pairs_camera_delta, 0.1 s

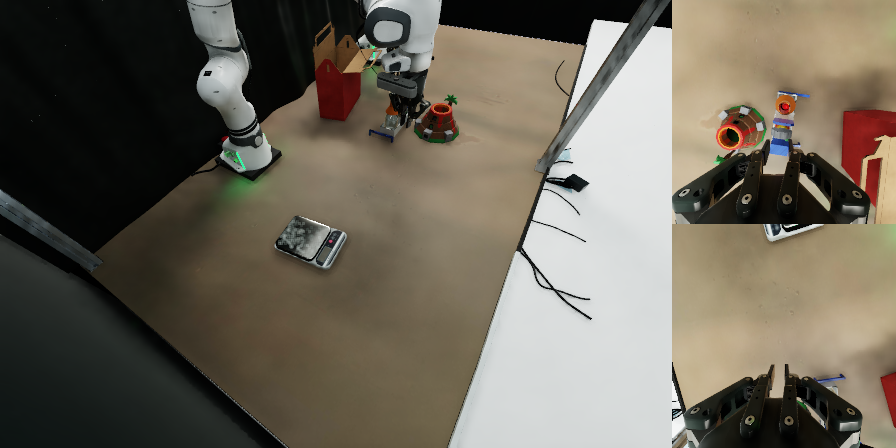R 227 -331 926, 5 60 80, -75 -50 43, 20. L 255 -572 1084, 6 61 79, -92 -28 29, 34. Camera 771, -6 -60 -80

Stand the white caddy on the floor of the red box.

R: position x=+0 y=+0 z=+0 rotation rx=+0.1 ry=+0.0 rz=+0.0 grip=-1 | L: position x=-5 y=-4 z=-10 rotation rx=-0.2 ry=-5.6 rz=-7.7 grip=-10
